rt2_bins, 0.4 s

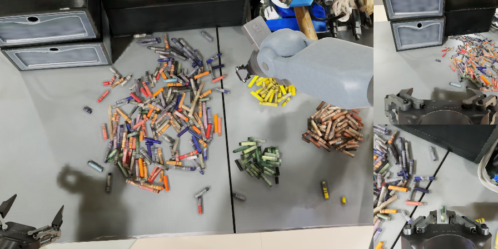R 604 -155 17, 28 15 -95, 47 -88 0, 19. L 299 317 133, 77 -25 -58, -30 -96 2, 103. Camera 125 20 1190, 29 -2 -96, -7 -100 0

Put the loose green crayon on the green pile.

0 128 127 121 128 128 128 207 128 128 128 128 128 128 0
